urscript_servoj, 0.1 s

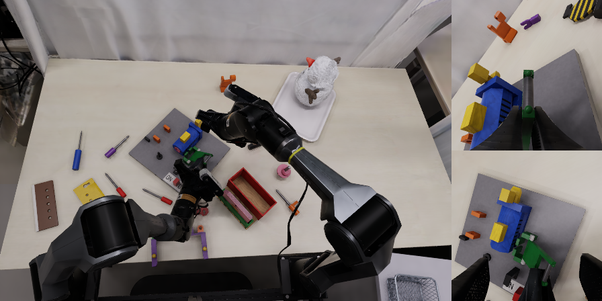R joints 35 99 -80 -1 51 54, 349 -61 204, 35 22 -91, -26 -91 -32, 71. L joints -70 121 -44 -58 -60 62, 305 -17 80, 90 -25 -35, -43 -56 -71, 8. Camera -3 0 859, 41 -11 -91, -2 -99 11
servoj([0.6140, 1.7345, -1.3907, -0.0119, 0.8939, 0.9388]) # right
rq_move(73) # right
servoj([-1.2224, 2.1169, -0.7726, -1.0068, -1.0451, 1.0808]) # left
rq_move(235) # left

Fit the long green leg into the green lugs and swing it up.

rq_move(72) # right
servoj([-1.2107, 2.1282, -0.7631, -0.9851, -1.0519, 1.0609]) # left
rq_move(255) # left
